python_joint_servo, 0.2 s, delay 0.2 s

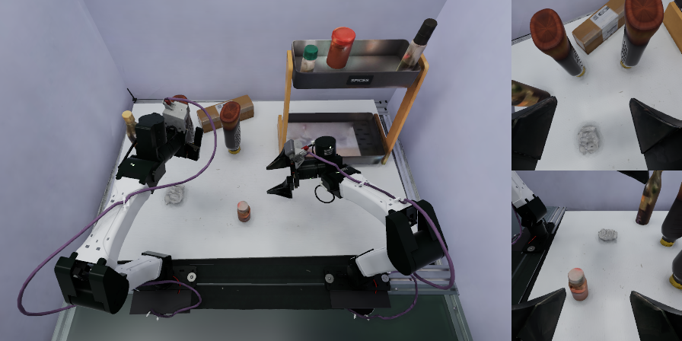R joints 23 83 48 9 -65 -24, 261 -26 186, -2 99 -16, 100 2 0, 80. L joints -12 66 62 -21 3 10, 363 234 264, 89 -21 -40, -29 -95 -13, 95. Camera -161 19 949, 51 0 -86, 0 -100 0
right.servo_j([0.406, 1.452, 0.831, 0.159, -1.140, -0.415])
right.gripper.move(0.080)
left.servo_j([-0.213, 1.157, 1.076, -0.359, 0.054, 0.170])
left.gripper.move(0.095)

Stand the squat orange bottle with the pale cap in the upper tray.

right.servo_j([0.463, 1.577, 0.764, 0.269, -1.233, -0.496])
right.gripper.move(0.081)
